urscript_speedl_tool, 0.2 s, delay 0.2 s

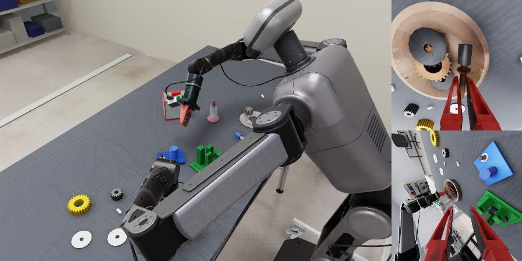R -42 721 951, -25 63 -73, 39 76 53, 31. L -82 848 595, 0 100 0, 18 0 -98, 11. Camera 906, 0 63 78, 100 0 0

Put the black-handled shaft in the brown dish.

speedl(in_tool([0.000, 0.000, 0.000, 0.00, 0.00, 0.00]), a=5) # right
rq_move(162) # right
speedl(in_tool([0.003, 0.002, 0.038, -0.04, -0.01, -0.03]), a=5) # left
rq_move(255) # left
